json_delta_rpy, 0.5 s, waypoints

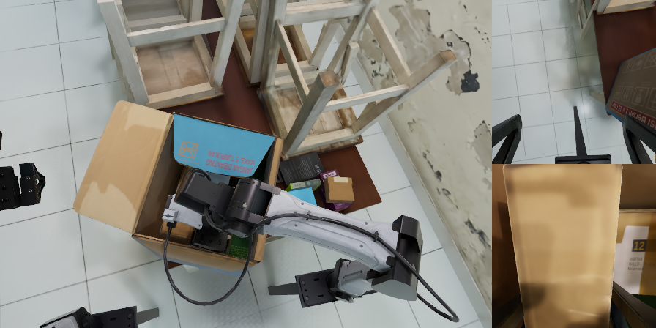R 166 27 358, 3 35 -94, 94 -34 -10, 58. L 275 349 492, 45 -2 -89, -1 -100 2, 98. Camera 30 25 1062, 36 -16 -92, -18 -98 11

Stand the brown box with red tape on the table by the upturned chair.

{"right": {"position": {"x": -0.7, "y": 0.0, "z": 4.6}, "rotation": {"roll": 0.9, "pitch": -1.6, "yaw": -0.8}, "grip": 0.49}, "left": {"position": {"x": -0.1, "y": -0.1, "z": 0.1}}}
